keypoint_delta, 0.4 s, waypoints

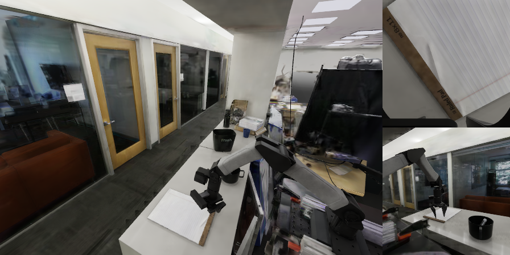R 139 684 568, -10 99 -5, -55 -2 83, 61. Camera 728, 1 39 92, 100 -2 0

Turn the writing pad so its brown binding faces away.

R494509493500501500495498507
